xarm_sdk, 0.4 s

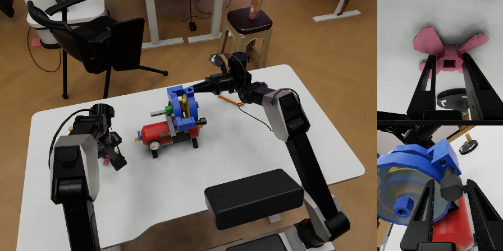R 511 -65 172, 1 100 1, 83 0 -55, 34. L 434 274 16, 16 8 -98, -46 89 0, 26. Camera -51 109 805, 55 -16 -82, -27 -96 0
right.set_servo_cartesian([511.4, -65.0, 172.4, -88.9, -56.3, -1.4])
right.set_gripper_position(305)
left.set_servo_cartesian([434.4, 274.2, 15.8, -179.8, 10.1, -152.4])
left.set_gripper_position(234)

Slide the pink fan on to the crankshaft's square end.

right.set_servo_cartesian([511.2, -73.6, 171.8, -88.9, -56.5, -1.4])
right.set_gripper_position(303)
left.set_servo_cartesian([434.7, 274.0, 29.4, -179.6, 10.0, -152.3])
left.set_gripper_position(0)
